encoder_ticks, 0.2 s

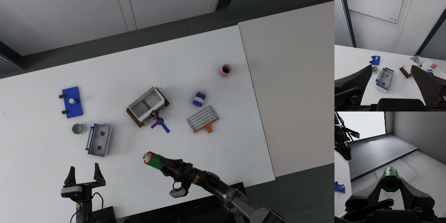R joints 44 68 -27 -15 -66 -57, 228 -34 391, 51 73 45, 4 -54 84, 45. L joints -9 40 -24 -23 2 6, 276 258 277, 96 -13 -24, -8 -98 20, 99. Camera 237 -64 1499, 15 -3 -99, -22 -98 0
2549,2820,1738,1883,1302,1401,45,1945,2499,1773,1783,2069,2115,99

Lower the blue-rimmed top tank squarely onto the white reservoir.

2539,2800,1752,1874,1299,1317,0,1960,2515,1851,1881,1980,2115,99
